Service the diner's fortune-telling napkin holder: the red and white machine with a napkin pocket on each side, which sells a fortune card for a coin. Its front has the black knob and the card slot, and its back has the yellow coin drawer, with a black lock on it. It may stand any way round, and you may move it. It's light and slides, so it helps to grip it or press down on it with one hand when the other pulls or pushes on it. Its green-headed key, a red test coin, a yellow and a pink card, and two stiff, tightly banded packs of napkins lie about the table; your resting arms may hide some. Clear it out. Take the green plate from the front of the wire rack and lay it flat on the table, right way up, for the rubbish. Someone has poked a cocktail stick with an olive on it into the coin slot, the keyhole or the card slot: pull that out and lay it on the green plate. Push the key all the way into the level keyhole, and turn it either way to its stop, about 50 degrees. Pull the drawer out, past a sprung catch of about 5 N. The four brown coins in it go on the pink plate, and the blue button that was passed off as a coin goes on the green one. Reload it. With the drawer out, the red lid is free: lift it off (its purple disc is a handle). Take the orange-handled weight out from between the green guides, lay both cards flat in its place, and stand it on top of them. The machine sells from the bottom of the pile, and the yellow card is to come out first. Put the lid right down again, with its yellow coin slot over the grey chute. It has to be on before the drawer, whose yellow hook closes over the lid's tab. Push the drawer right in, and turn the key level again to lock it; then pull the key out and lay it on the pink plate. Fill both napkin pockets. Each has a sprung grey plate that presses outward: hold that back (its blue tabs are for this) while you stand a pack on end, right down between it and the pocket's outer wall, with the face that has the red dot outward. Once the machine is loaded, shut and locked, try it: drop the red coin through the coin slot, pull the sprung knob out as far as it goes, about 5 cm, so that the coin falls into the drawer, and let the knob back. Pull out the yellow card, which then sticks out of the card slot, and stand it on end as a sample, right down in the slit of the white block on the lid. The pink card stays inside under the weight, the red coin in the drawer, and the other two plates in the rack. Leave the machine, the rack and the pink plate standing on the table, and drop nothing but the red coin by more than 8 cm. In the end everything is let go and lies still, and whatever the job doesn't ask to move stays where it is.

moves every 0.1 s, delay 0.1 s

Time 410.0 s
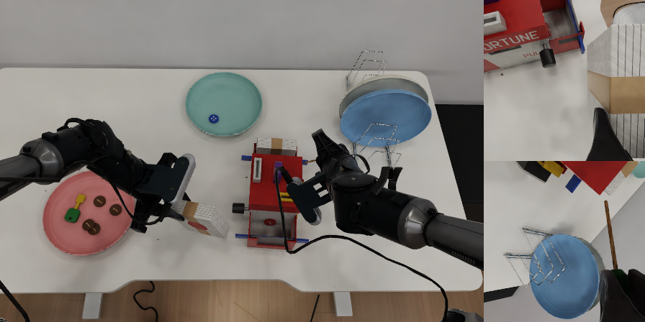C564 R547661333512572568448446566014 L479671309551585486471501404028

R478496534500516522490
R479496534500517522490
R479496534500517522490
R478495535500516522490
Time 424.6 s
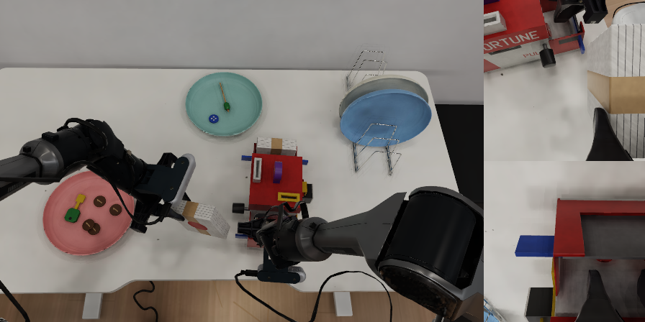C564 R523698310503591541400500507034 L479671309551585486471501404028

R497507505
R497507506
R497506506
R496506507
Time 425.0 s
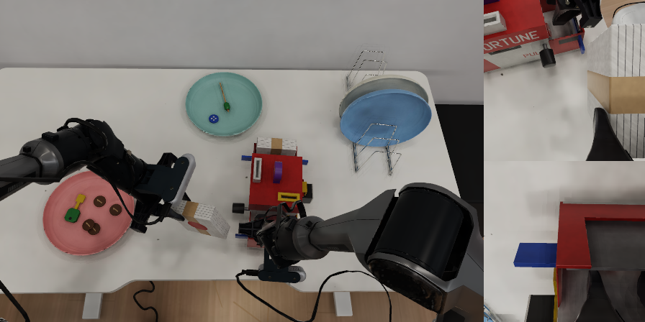C564 R524701310503591541400501507034 L479671309551585486471501404028

R496507507
R495506507
R495505508
R494505508
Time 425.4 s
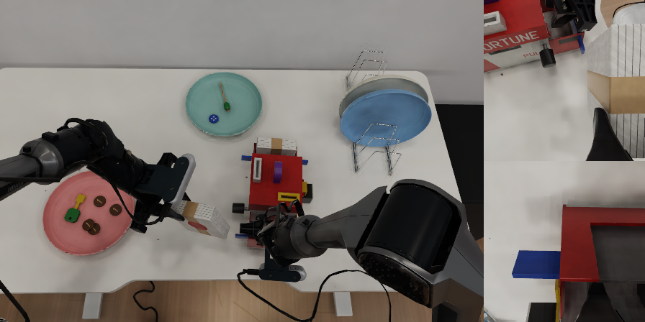C564 R524703311504591541400501507034 L479671309551585486471501404028

R494505507
R494506507
R495506508
R495505508
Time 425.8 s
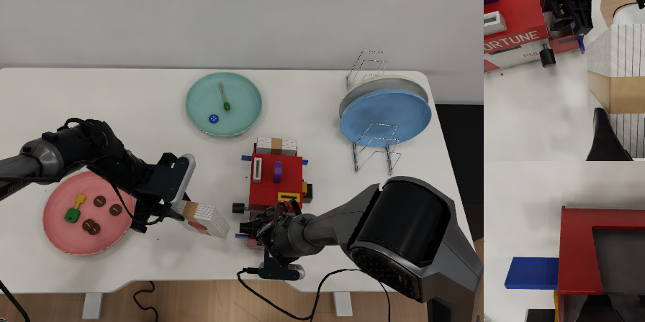C564 R524705312504591541400501507034 L479671309551585486471501404028

R495503506
R494501505
R494500504
R495499504
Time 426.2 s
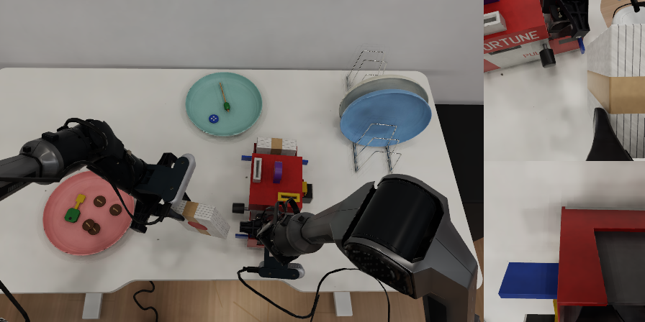C564 R524707313504591541400501507034 L479671309551585486471501404028

R495499504
R495499504
R496499504
R497499502
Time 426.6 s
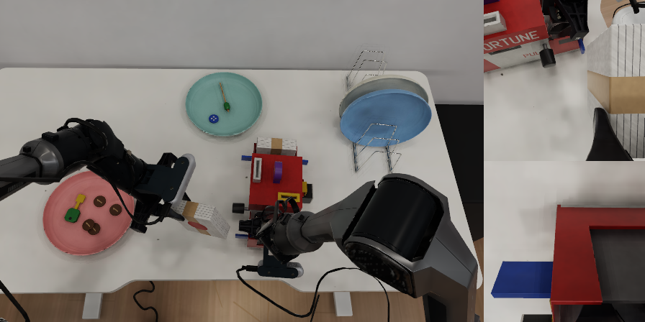C564 R523707314502591541400499507034 L479671309551585486471501404028

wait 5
R500500501
hold
R499500501
hold
hold
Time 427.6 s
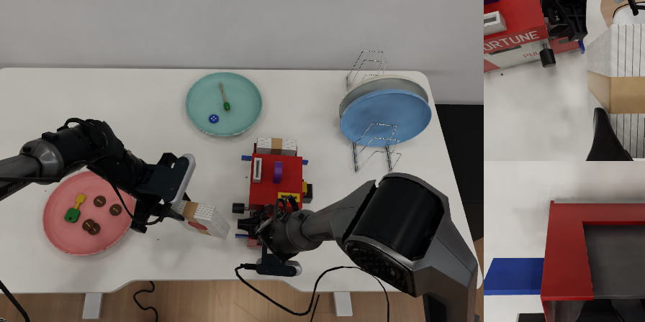C564 R522706314501591541400498507034 L479671309551585486471501404028

hold
hold
hold
hold
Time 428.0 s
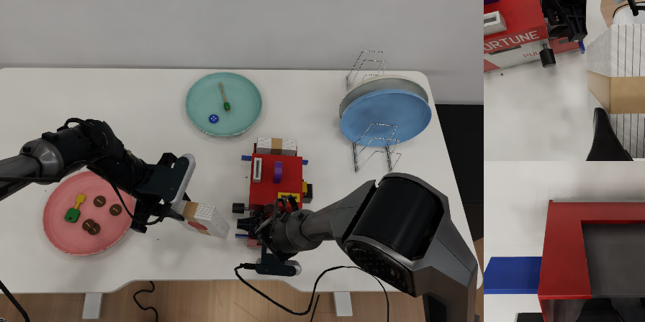C564 R522706314501591541400498507034 L479671309551585486471501404028

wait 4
R500500501
hold
R500500502
hold
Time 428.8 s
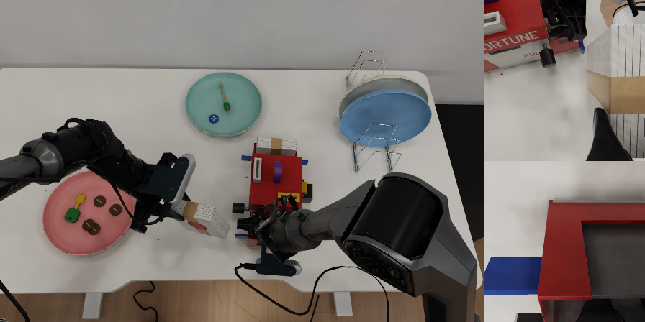C564 R522706314501591541400498507034 L479671309551585486471501404028

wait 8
R500501500
hold
R500502500
R500502501
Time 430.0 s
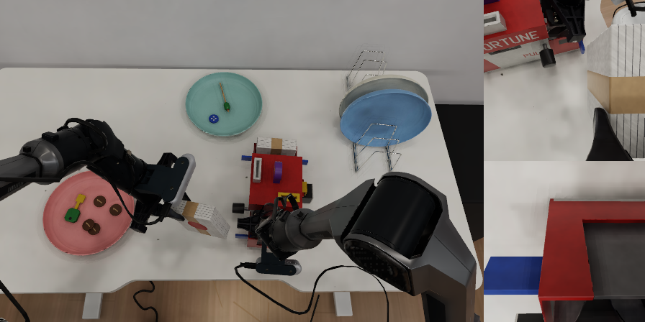C564 R523707315502591541400499507034 L479671309551585486471501404028

R500502501
R499502501
R499502501
R499502501
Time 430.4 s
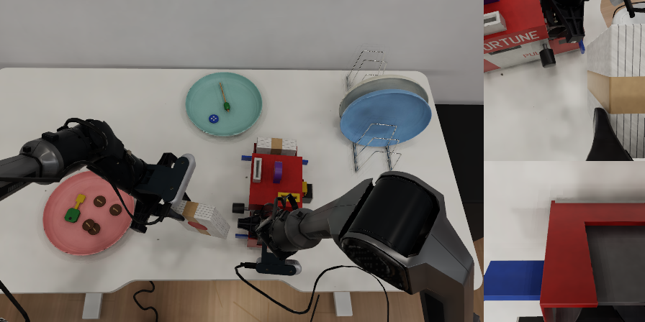C564 R523708315502591541400499507034 L479671309551585486471501404028

R499502501
R499502501
hold
hold
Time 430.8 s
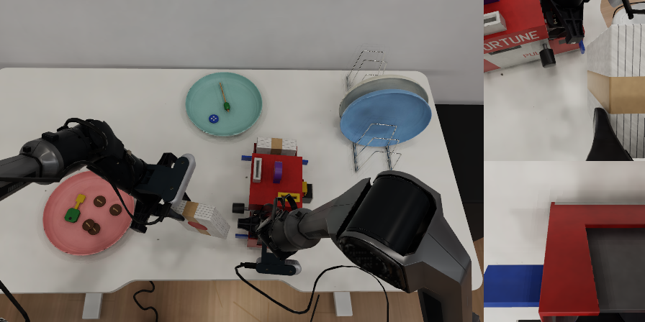C564 R523708315502591541400499507034 L479671309551585486471501404028

hold
hold
hold
hold
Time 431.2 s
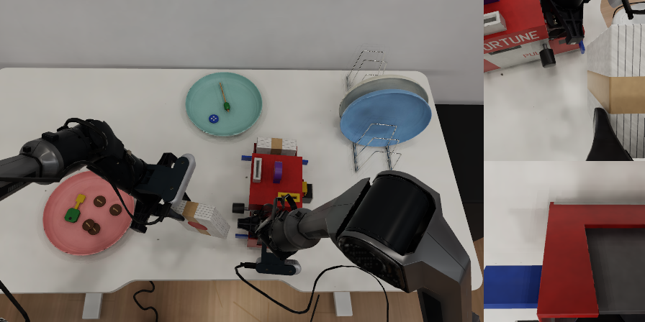C564 R523708315502591541400499507034 L479671309551585486471501404028

hold
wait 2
R500501500
hold
R500501500
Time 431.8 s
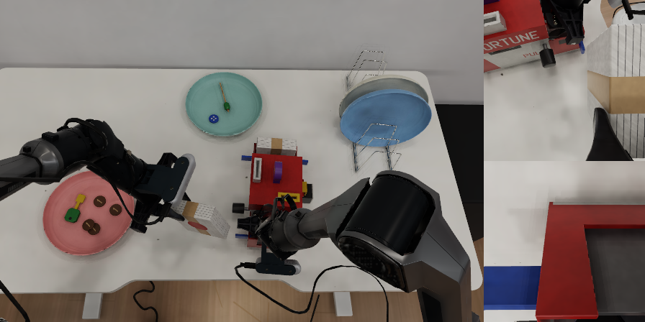C564 R523709315502591541400499507034 L479671309551585486471501404028

R500501500
hold
hold
hold
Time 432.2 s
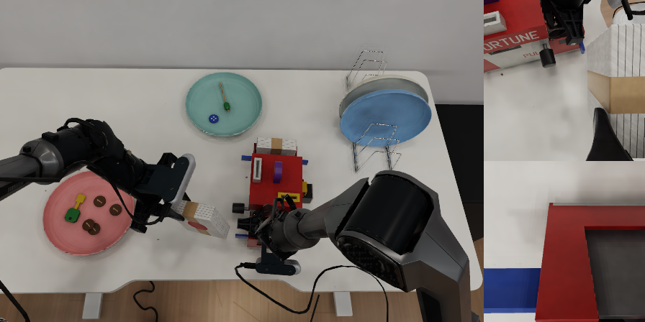C564 R523709315502591541400499507034 L479671309551585486471501404028

hold
hold
hold
hold
R500500501
R500501501
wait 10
R499500500
R499500500502500500500
hold
